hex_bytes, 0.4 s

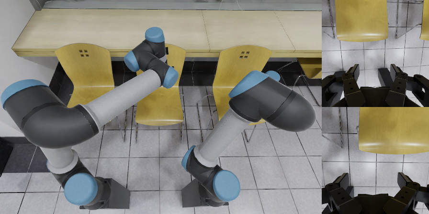R 585 956 602, -1 100 4, 100 1 3, 85. L 22 722 602, 14 99 0, 99 -14 1, 56. Camera 988, 1 86 52, 100 -2 0

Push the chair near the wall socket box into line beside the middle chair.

85566B586800800800000800800800800800800560
